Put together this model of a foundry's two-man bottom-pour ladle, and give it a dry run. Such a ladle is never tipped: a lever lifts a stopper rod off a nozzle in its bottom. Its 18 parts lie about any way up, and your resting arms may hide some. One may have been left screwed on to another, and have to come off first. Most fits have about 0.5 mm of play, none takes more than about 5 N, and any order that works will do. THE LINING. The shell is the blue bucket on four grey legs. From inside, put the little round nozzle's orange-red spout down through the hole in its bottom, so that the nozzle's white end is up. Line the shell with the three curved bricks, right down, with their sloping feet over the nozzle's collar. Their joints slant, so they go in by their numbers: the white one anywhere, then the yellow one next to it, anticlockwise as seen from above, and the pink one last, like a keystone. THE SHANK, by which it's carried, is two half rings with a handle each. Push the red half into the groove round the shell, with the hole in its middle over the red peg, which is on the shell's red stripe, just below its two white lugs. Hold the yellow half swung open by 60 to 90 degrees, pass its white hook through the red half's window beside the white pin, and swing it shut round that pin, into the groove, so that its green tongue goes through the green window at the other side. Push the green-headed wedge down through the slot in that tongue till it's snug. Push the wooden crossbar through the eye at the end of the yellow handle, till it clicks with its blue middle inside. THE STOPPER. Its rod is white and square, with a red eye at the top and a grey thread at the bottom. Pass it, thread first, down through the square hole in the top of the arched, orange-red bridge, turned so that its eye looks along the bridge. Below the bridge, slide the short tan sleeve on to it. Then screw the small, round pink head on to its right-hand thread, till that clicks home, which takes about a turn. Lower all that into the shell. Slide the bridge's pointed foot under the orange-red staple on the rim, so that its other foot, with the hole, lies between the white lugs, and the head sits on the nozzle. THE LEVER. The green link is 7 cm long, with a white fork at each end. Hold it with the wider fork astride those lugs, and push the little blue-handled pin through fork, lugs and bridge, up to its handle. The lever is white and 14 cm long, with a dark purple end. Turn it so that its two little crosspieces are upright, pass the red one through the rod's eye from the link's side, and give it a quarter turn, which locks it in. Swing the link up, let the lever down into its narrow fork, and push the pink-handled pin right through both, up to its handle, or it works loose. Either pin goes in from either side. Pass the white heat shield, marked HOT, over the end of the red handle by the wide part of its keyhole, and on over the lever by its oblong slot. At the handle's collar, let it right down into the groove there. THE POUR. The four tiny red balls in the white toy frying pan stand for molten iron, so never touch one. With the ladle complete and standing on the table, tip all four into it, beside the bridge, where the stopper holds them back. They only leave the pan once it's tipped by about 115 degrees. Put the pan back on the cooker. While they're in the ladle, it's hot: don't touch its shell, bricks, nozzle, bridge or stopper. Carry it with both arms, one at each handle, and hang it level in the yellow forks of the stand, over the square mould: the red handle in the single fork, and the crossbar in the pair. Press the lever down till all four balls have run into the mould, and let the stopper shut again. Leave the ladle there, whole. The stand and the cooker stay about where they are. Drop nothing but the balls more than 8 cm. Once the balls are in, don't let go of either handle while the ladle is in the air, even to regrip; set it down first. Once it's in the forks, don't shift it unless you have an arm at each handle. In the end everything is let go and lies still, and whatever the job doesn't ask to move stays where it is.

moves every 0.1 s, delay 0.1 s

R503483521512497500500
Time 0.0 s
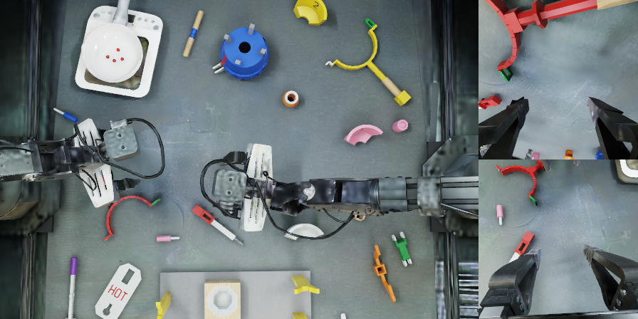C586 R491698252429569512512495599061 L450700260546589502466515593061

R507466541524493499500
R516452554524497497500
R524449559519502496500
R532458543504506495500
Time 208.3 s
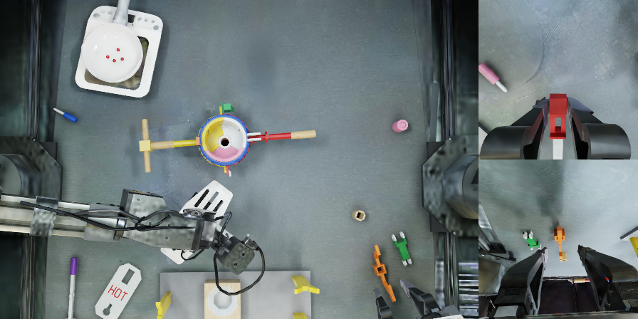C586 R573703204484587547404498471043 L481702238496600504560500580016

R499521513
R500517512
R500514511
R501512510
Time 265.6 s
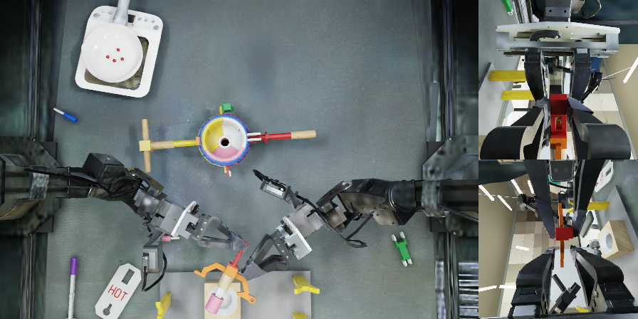C586 R503676211417501444500600502021 L504676224587500450501400500016

R494499496
R497500499
hold
hold
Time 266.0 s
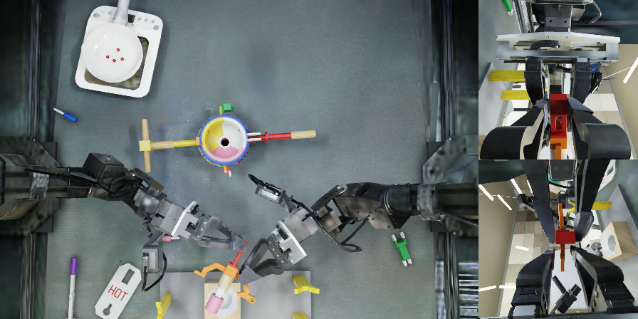C586 R501676210417501444501600501021 L504676224587500450501400500016

hold
hold
hold
hold
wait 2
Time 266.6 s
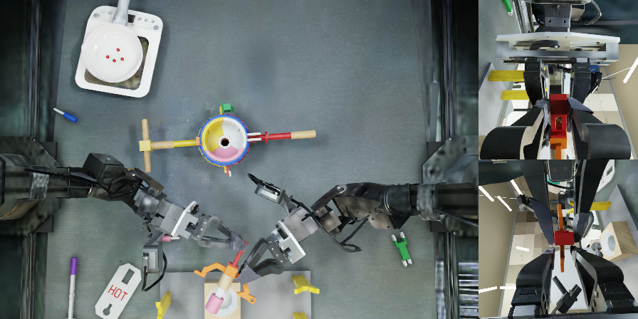C586 R501676210417501444501600501021 L504676224587500450501400500016

R500500501499500500480
R500499501499500500480
R500500501500500500492
hold
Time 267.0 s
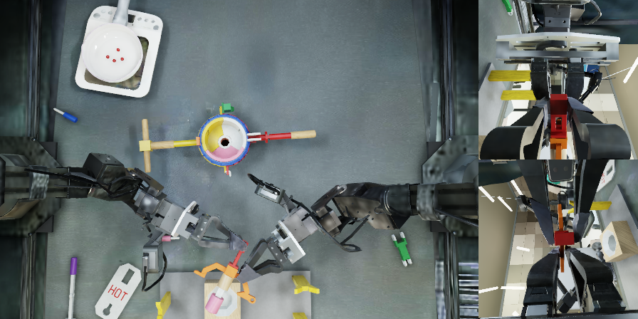C586 R501675210417501444501600500006 L504676224587500450501400500016

hold
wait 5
L500500500500500500514
L500500500500500501509
L500499500500500500506
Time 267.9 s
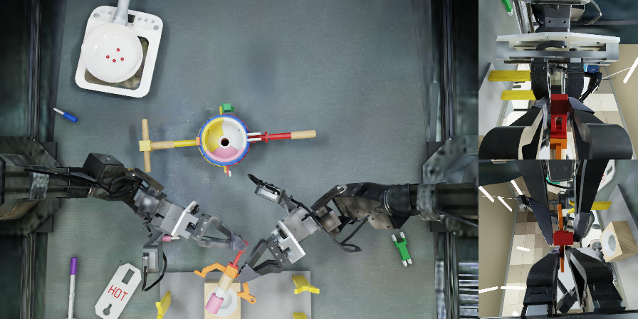C586 R501676210417501444501600500006 L504676224587501450501400500026

hold
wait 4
L489499506
L477499513
L462488523500496500509
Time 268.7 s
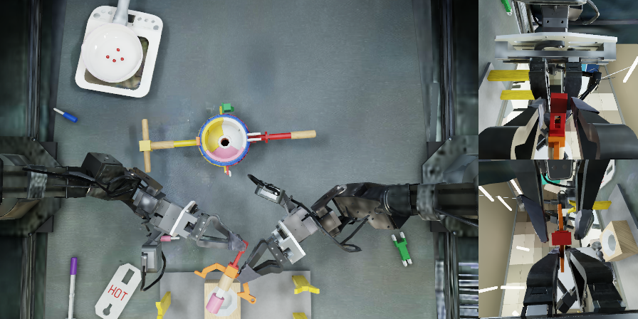C586 R501676210417501444501600500006 L503675225587500450500400500025

L454476529500492500509
R488495514507507502496 L452473540497484504506
R476490529513513503496 L454479552493476509500
R465487548522520503496 L460495562487470516500
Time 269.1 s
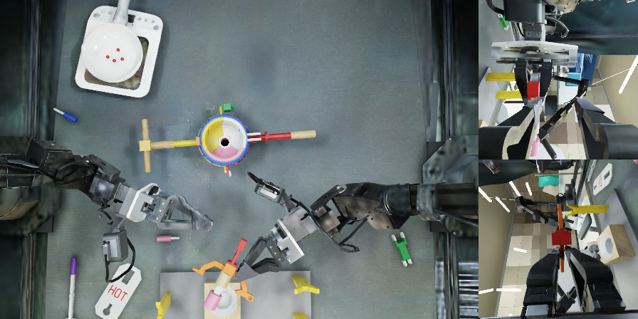C586 R498676213414505449501600508006 L487664239594500466501400503033

R460486560529523502496 L463508567481467520500
R463487568532523497496 L466522563475467522500
R467487571533522494496 L467529558471468521500
R477487572534518489496 L467535546468471521500
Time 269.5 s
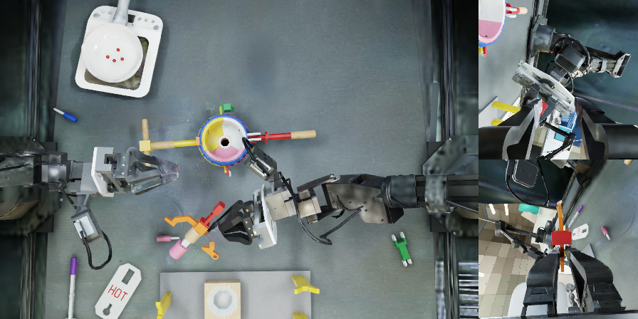C586 R484674235405521478508588546006 L475665260599516502514407534033

R484487571534516485496 L466537539467472520500
R495487562535508482496 L464542527467475524500
R503487553534502480496 L461546518467477527500
R511485548534496478496 L462542511468478529500
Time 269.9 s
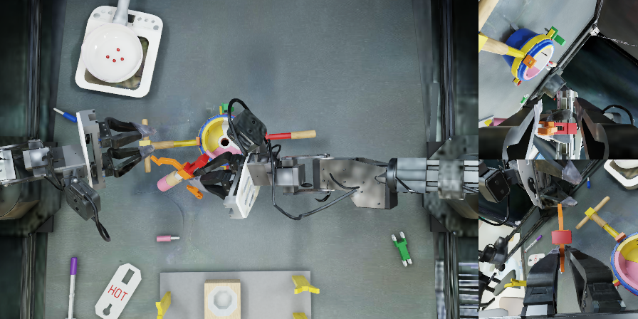C586 R481673255409541501528560575006 L464675270589540520517428568033

R516484546534493477496 L465536507469477529500
R525482542529489474496 L475527500470478527500
R532479538524487471496 L484521494469479523500
R539477524515481471496 L510519492469480520500
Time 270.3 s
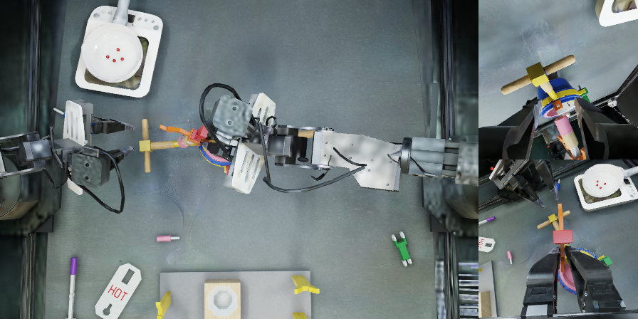C586 R487671271425565514528512595006 L453685272566573519509467594033

R543478510508475471496 L531520492469481518500
R534489495499476479496 L528515495480489512500
R523501487494480486496 L514509498491495507500
R510511489494489494496 L504505501498499503500
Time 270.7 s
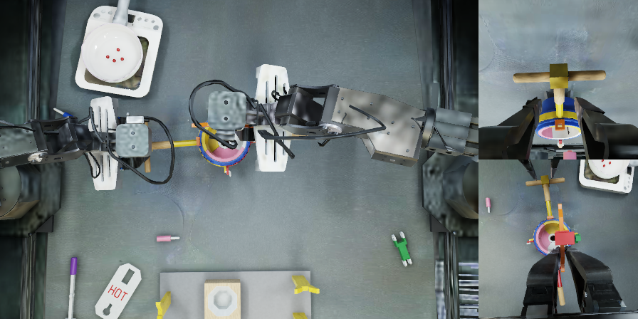C586 R501669275447585504499495600005 L459690269550586506493498600033

R503518494496496498496 L502504501
R500514499 L501504501
R501508500 L501503501
R501503501 L501502501
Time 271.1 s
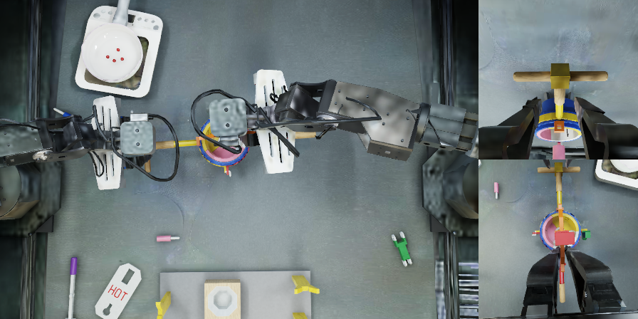C586 R502673273450586497491499600005 L460691269549587505491499600033

R501502500
R502502501
R502502501
R501502501
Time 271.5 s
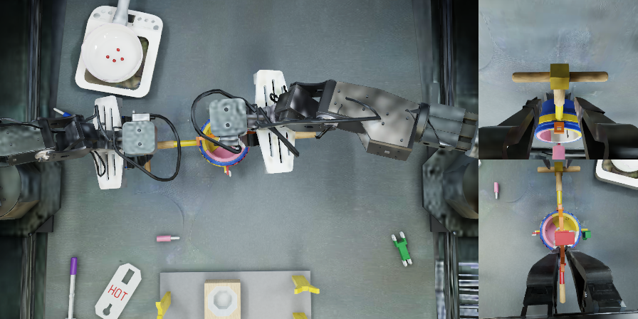C586 R502673273450586497492499600006 L460691269549587505492499600033

hold
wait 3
R500507499 L504507501
R499514500500501499496 L508514502
R500520501 L510518502
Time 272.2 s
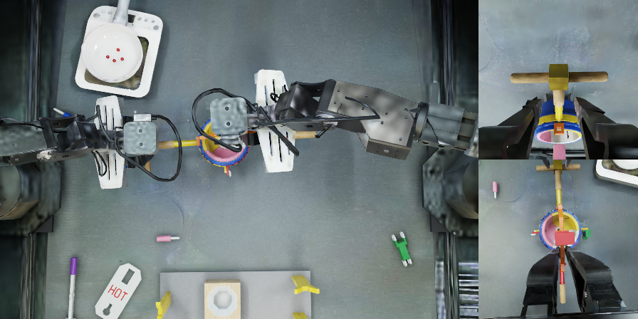C586 R502674273450587497492500600006 L461692270549587505492498600033

R499520500 L510518501
R499520500500500499496 L507514500
R499521500 L505511499
R499514499 L503506498
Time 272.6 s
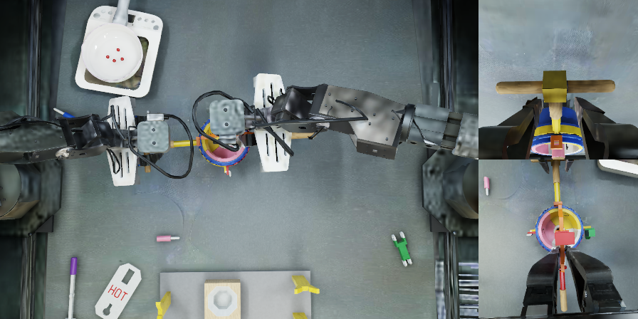C586 R502682273451587497494500600006 L464698271548587505492498600033

R500506499 L501503497
L500501497
L500501497
L500501497
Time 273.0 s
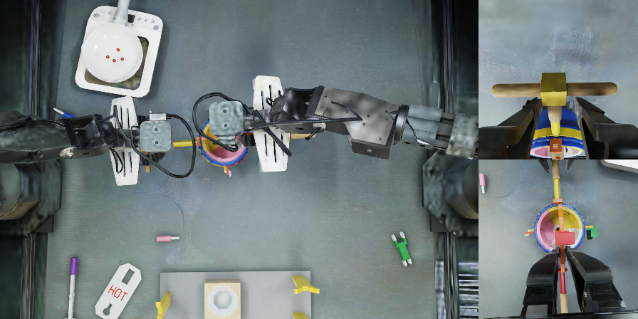C586 R502684273451587497494500600006 L464699271549587505492499600033

L500501497
L499500497
L499500498
L499500498
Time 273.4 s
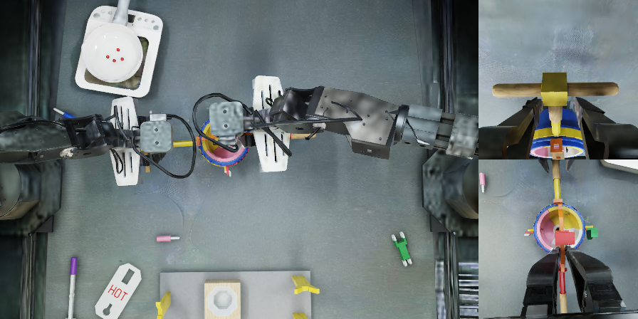C586 R502684273451587497494500600006 L465699271549587505492499600033

hold
hold
hold
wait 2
L499501500500500500472
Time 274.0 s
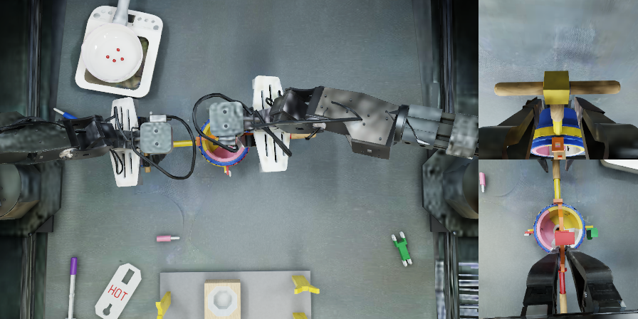C586 R502684273451587497494500600006 L465698270549587505492499600033

L499501500500500500472
L499501500500500500484
L500500500499500500493
L500500500499500500493
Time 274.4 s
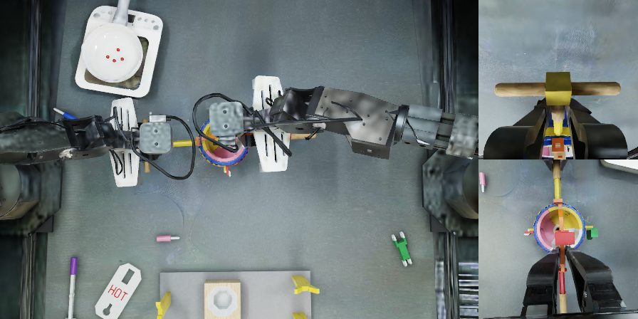C586 R502684273451587497494500600006 L464699270549587505492499600013

L499501501500500500493
hold
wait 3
R500500498501500499496
R500501496502500498496
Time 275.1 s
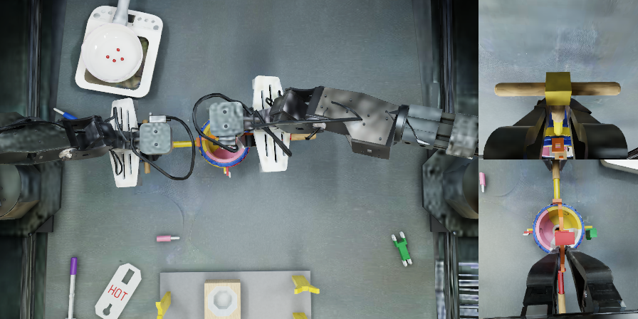C586 R502684273452588497493499600006 L465699270549587504493499600013

R499500496
R499499497
R499498501
R498498502
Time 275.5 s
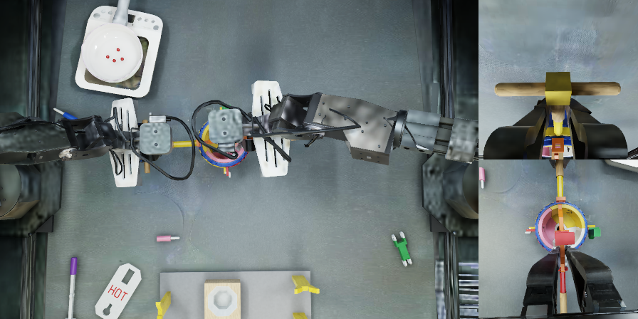C586 R502685272453588498492498600006 L464699270549587504493499600013

R498499502
R498498502
R498498502
R498498501
R498499501
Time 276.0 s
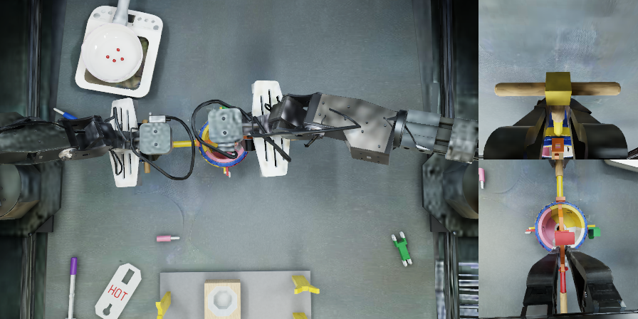C586 R502684272453588498493498600006 L464699270549587504493499600013

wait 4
R500501500
R500503500
R500504502
R500505502
